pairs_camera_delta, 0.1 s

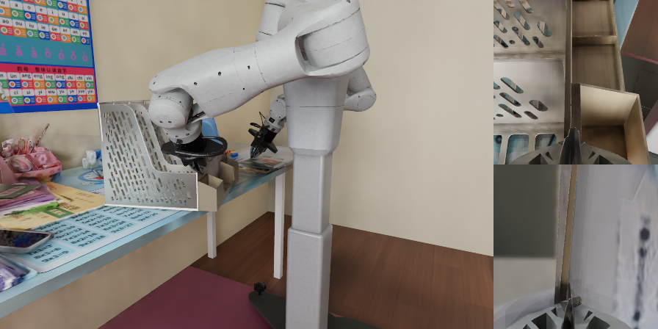R 20 -27 1415, -48 75 46, -72 -63 28, 0. L -118 16 859, 10 56 82, 99 3 -15, 4. Camera 306, 0 -97 -22

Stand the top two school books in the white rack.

R: position x=+13 y=+7 z=-7 rotation rx=-0.9 ry=+0.1 rz=-1.1 | L: position x=+0 y=+0 z=+0 rotation rx=+0.0 ry=+0.1 rz=-0.1 grip=-4
